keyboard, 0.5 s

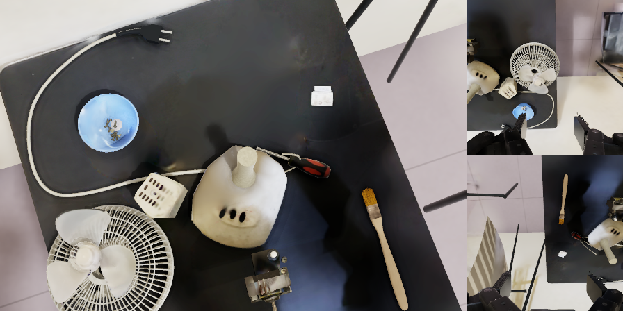R 333 538 30, -12 88 46, -96 1 -27, 88. L -219 562 -107, -12 89 43, -96 0 -27, 58. Camera 968, 0 98 22, 100 0 0

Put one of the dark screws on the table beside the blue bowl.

L> a1 f90 w115 k7 l2 x41
